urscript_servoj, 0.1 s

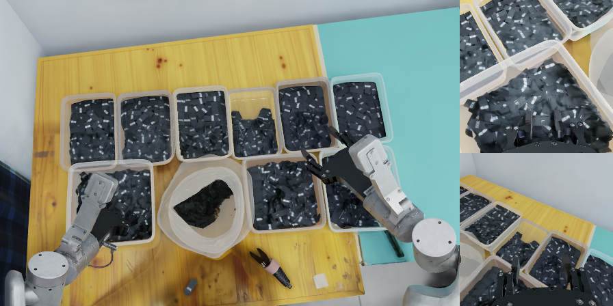R joints -7 10 19 -111 -11 28 52, 482 -247 184, 82 42 -39, 50 -86 12, 58. L joints 2 8 4 -102 24 49 -44, 454 148 44, 57 -35 -75, -53 -85 -1, 31. Camera 241 -43 1020, 29 -4 -96, -15 -99 0
servoj([-0.1210, 0.1731, 0.3303, -1.9327, -0.1855, 0.4826, 0.9123]) # right
rq_move(46) # right
servoj([0.0394, 0.1321, 0.0638, -1.7846, 0.4221, 0.8590, -0.7734]) # left
rq_move(144) # left

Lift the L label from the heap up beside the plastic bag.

rq_move(51) # right
servoj([0.0384, 0.1325, 0.0646, -1.7819, 0.4224, 0.8583, -0.7733]) # left
rq_move(169) # left
